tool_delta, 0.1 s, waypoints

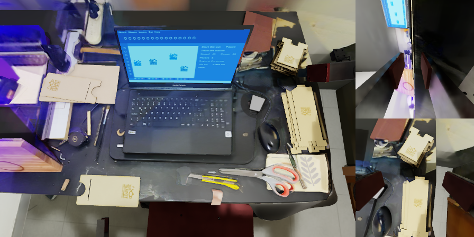R 386 570 299, -6 89 46, 100 2 9, 91. L -288 720 -150, -6 1 100, 0 100 -1, 26. Camera 717, -6 96 27, 100 6 0

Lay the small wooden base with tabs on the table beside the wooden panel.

R532502523496499514501 L500500500500500500499
